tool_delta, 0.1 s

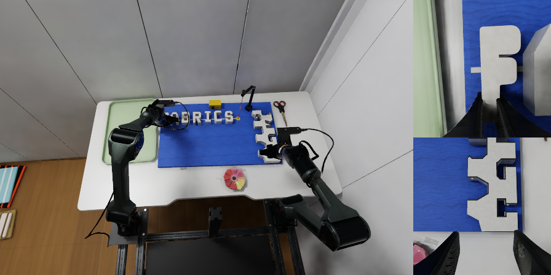R 286 880 417, -3 87 50, 100 0 6, 50. L -219 1025 636, -1 94 35, 100 0 4, 9. Camera 1057, 0 88 47, 100 0 0

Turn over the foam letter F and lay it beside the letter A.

R500500500500500500501 L501497500500501500496
